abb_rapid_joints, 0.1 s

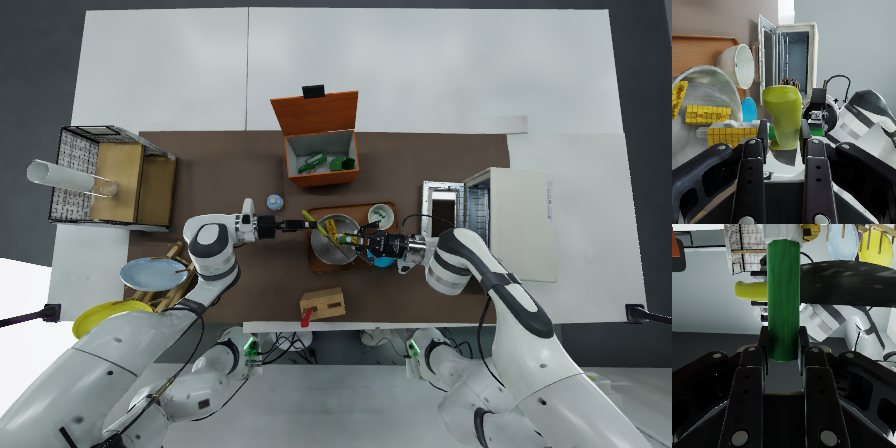R joints 39 -4 -23 -143 108 109 39, 449 -52 231, 14 99 -4, -99 15 2, 24. L joints 5 3 -28 -132 -94 115 45, 494 57 208, 7 -97 -22, -1 -22 98, 30. Camera 435 -17 874, 9 0 -100, 0 -100 0
T_ROB_R: MoveAbsJ [39.3,-3.7,-22.9,-143.0,108.2,109.5,38.6], vmax, fine, tool0;
T_ROB_R: g_MoveTo 23.7;
T_ROB_L: MoveAbsJ [4.5,2.8,-27.9,-131.9,-94.2,114.7,44.5], vmax, fine, tool0;
T_ROB_L: g_MoveTo 29.9;

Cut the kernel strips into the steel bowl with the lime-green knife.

T_ROB_R: MoveAbsJ [39.2,-3.6,-22.9,-143.0,108.0,109.5,38.8], vmax, fine, tool0;
T_ROB_R: g_MoveTo 0.1;
T_ROB_L: MoveAbsJ [4.1,2.7,-28.2,-132.3,-97.2,115.9,46.9], vmax, fine, tool0;
T_ROB_L: g_MoveTo 0.4;
